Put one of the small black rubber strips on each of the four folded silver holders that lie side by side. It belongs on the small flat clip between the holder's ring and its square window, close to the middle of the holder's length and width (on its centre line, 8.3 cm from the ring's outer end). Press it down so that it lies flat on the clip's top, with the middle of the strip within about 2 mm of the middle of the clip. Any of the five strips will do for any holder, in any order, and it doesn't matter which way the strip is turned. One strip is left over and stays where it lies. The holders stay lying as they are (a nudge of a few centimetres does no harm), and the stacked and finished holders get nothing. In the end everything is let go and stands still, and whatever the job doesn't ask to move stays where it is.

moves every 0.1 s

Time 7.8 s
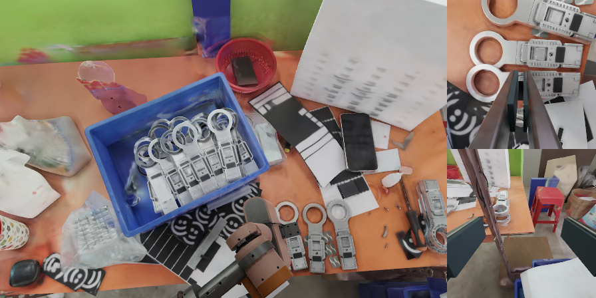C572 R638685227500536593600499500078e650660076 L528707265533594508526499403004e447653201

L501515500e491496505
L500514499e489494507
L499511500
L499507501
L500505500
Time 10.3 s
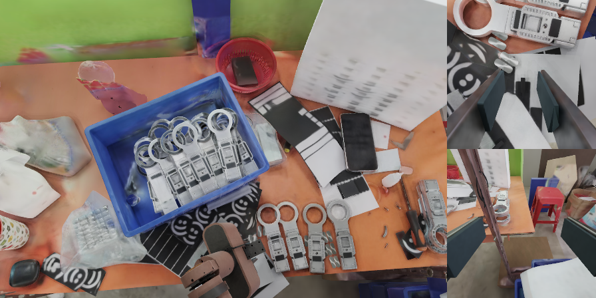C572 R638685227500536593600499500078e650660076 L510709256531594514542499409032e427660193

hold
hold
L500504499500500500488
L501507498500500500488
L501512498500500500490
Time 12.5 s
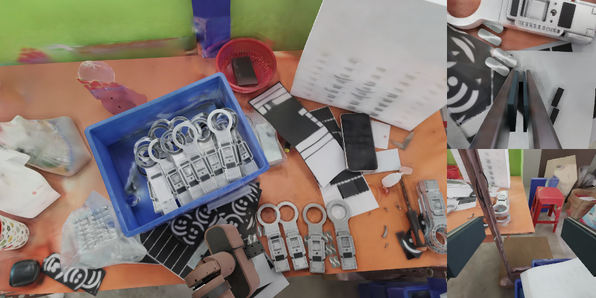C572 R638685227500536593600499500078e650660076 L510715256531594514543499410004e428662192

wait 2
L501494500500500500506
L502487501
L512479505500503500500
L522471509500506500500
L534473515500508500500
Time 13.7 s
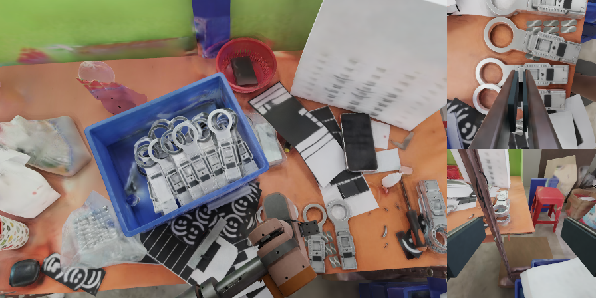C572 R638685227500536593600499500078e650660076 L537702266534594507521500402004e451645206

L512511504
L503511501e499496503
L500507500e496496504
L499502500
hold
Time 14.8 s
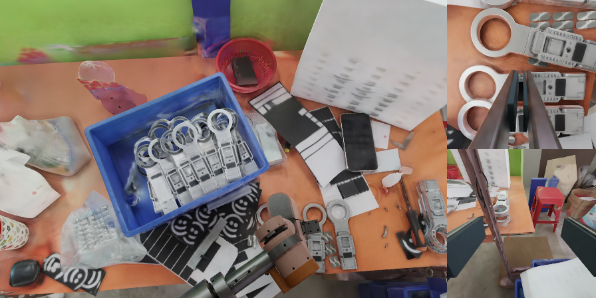C572 R638685227500536593600499500078e650660076 L539711267533594507520500402004e453644207

L500512500
L500508500
L500505499
L500503500
hold
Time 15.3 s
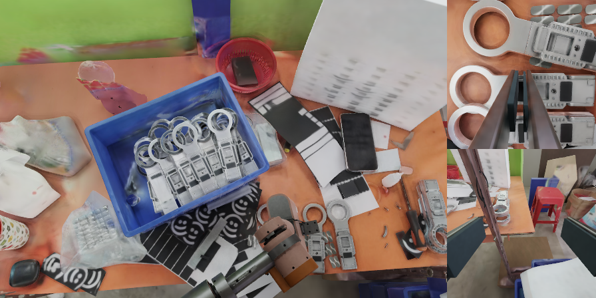C572 R638685227500536593600499500078e650660076 L539714267534594507520500402004e454645206

hold
hold
hold
L500498500500500500514
L500497500500500500505
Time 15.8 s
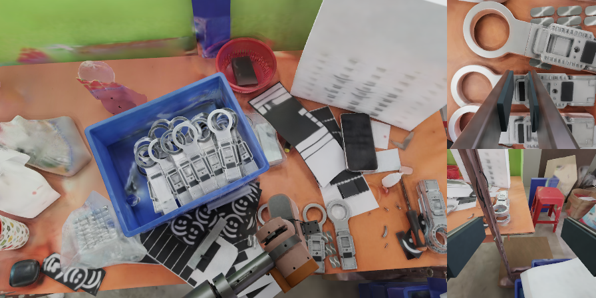C572 R638685227500536593600499500078e650660076 L540714267534594507520500402012e453645206

L498492498500500500504
L497487497500501500505
L487481490500503499500
L476478482500503499500
L466481475500505498508
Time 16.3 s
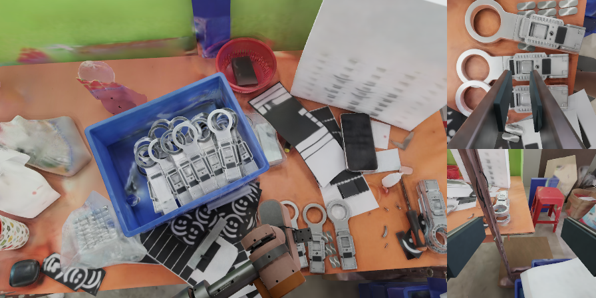C572 R638685227500536593600499500078e650660076 L532706261535594505516499401020e444648205

L460486469500506498508
L459491469500506499508
L460497470500506499506
L469505478500504499500e474521476
L478511484500502499500e486520477
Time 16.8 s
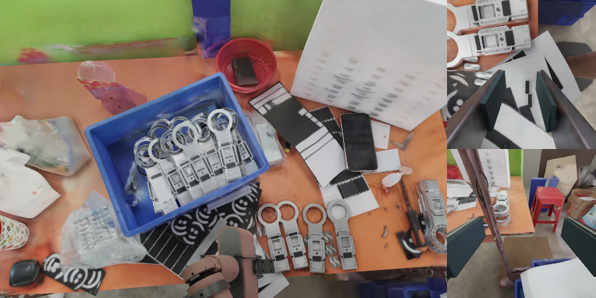C572 R638685227500536593600499500078e650660076 L514705247537593501506499400030e425656197

L491512492
L498511498
L500507500
hold
hold
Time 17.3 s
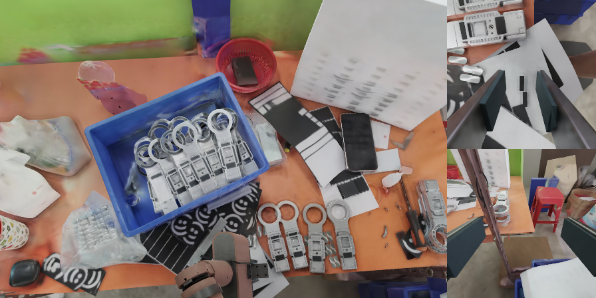C572 R638685227500536593600499500078e650660076 L512709246537593501506498400030e423659194

hold
L501503500500500500490
L501506500500500500490
L501511500500500500490
L501514500500500500492
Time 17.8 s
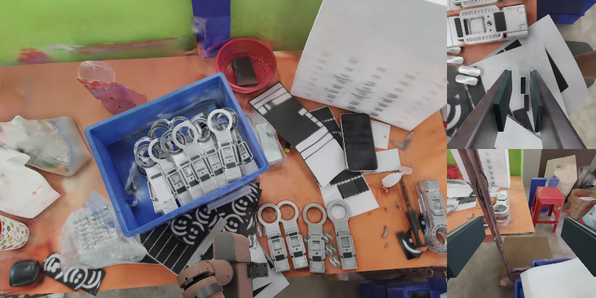C572 R638685227500536593600499500078e650660076 L512712246537593501506499400016e424660193

L501511499e506508491
L500507499e507508492
L501503500
hold
hold
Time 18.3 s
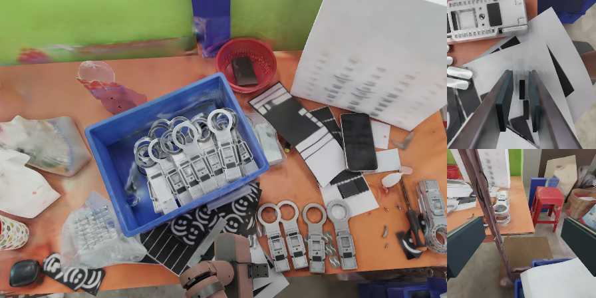C572 R638685227500536593600499500078e650660076 L513714246537593501506499400015e425662191

hold
L500501500
L500503500
L500503499500500500495
L500502500500500500495
L500501500500500500495
L500501499500500500495
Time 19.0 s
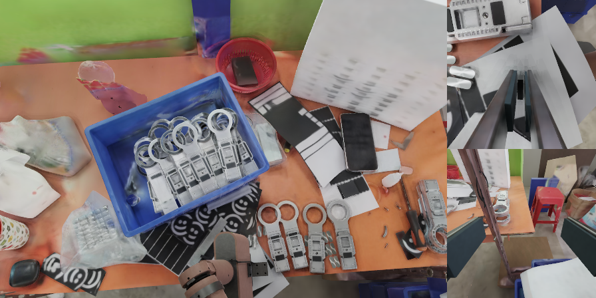C572 R638685227500536593600499500078e650660076 L513715247538593502507500400005e426662190

L500501499500500500495
hold
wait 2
L502492500500500500506
L504484502
L520476510500501499500
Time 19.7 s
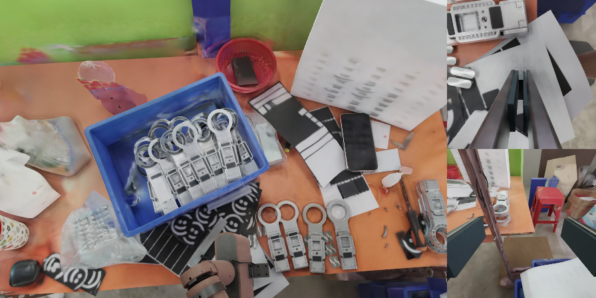C572 R638685227500536593600499500078e650660076 L514712246537593501506498400004e428661192

L536470519501503498500
L548474525501504498500
L555479528501504498500
L557486528501503498500
L556490528501503498500
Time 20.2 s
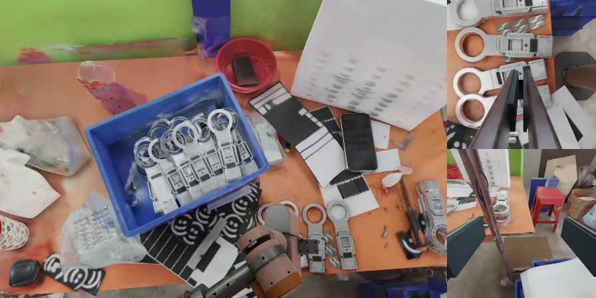C572 R638685227500536593600499500078e650660076 L540702259540592499499500400004e449649204

L546498523500503498500e540463519
L537503518e532466515
L518509511
L503514504
L501506501
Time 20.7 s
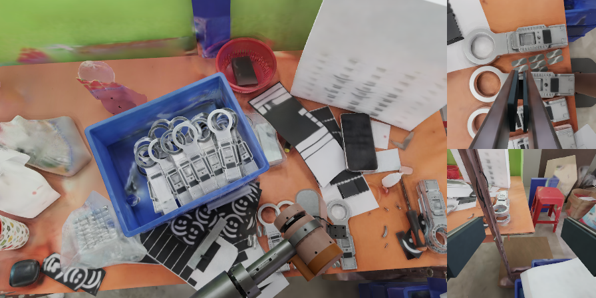C572 R638685227500536593600499500078e650660076 L552705265542591498497499400004e462638209

hold
hold
hold
L501503500501501500508
L502506500
L501512500
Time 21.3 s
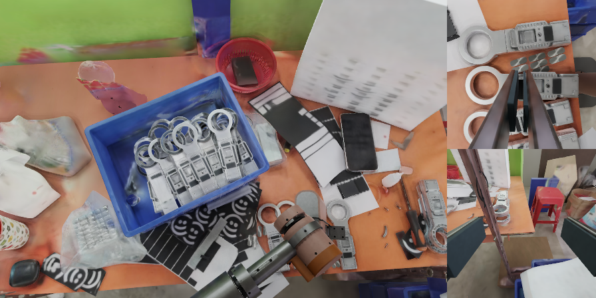C572 R638685227500536593600499500078e650660076 L553707265542591499496500400004e462638209

L500516500
L500515500
L500511500
L499508500
L499505500
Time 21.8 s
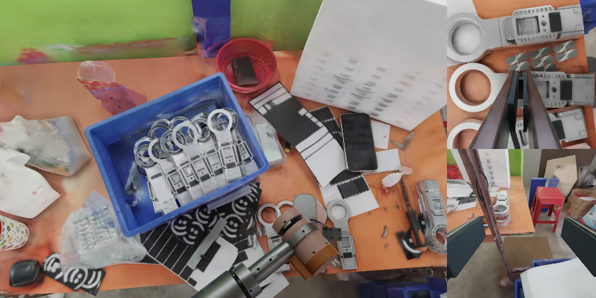C572 R638685227500536593600499500078e650660076 L553713264542591498496500400004e462638209

L500502500
hold
hold
hold
hold
L500498501500500500514
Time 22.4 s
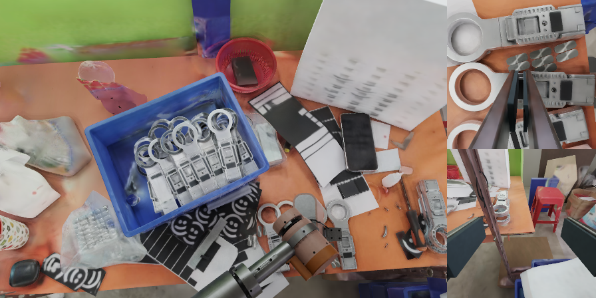C572 R638685227500536593600499500078e650660076 L553713265542591499496500400009e462638209

L500497500500500500505
L497492499500499500504
L494487498500499500505
L480484492500499500500
L467482486500498500500
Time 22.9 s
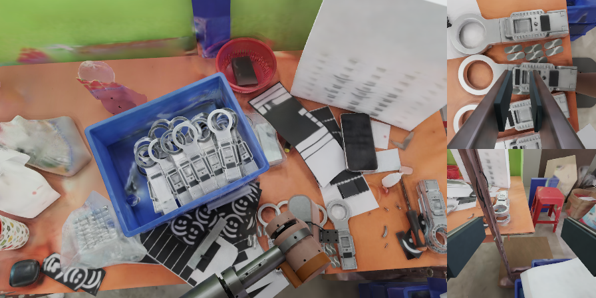C572 R638685227500536593600499500078e650660076 L548707262542591499499499400017e454641209

L455486482500497501506
L449489479500497501506e451530483
L447493478500497501506e454531477
L448495477500495501505
L448498477500496501505
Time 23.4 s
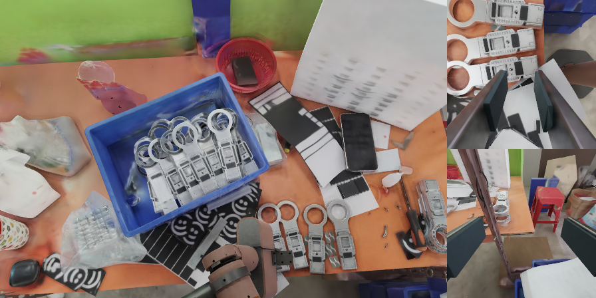C572 R638685227500536593600499500078e650660076 L522703251540592501506499400028e430653201

L449500478500497501500
L461506484500497501500e473518475
L472511489e484518476
L488512494
L497512498
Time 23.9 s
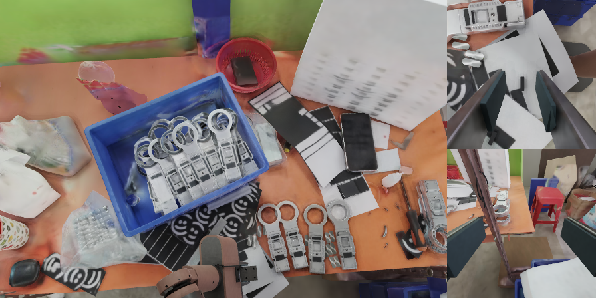C572 R638685227500536593600499500078e650660076 L507707244539592502509499400030e418660191

L499507500
L500502500
hold
hold
L500504499500499500491
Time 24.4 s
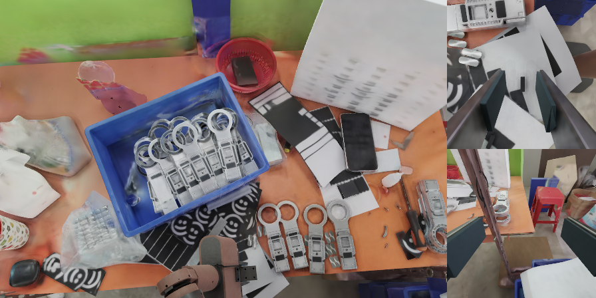C572 R638685227500536593600499500078e650660076 L507708244539592503509499400027e417660191

L501507499500499500491
L501511499500500500490
L501514499500500500492
L500511499
L500507499e505506494
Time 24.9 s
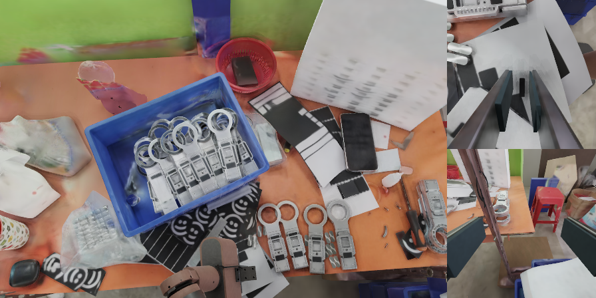C572 R638685227500536593600499500078e650660076 L507714244539592503510499401016e418662189

L500504500e505505495
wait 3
L500501500
L500502500
L500502500500500500495
L500501500500500500495
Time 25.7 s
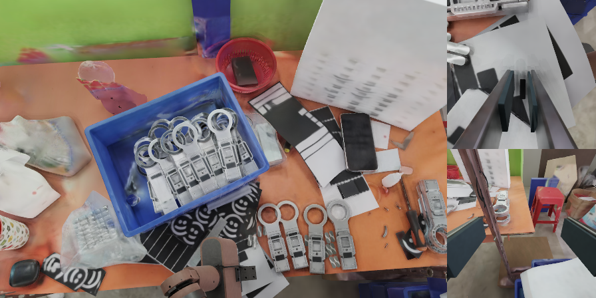C572 R638685227500536593600499500078e650660076 L507715244539592503510499401012e419663188

L500501500500500500495
L500501499500500500495
L500501499500500500495
L500501499499500500495
hold
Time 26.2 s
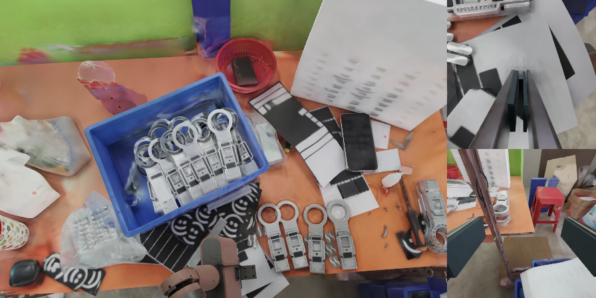C572 R638685227500536593600499500078e650660076 L507715245539592504510500401004e419663188

hold
hold
L500500500500500500506
L503493501
L505486502
L521479507501500497500
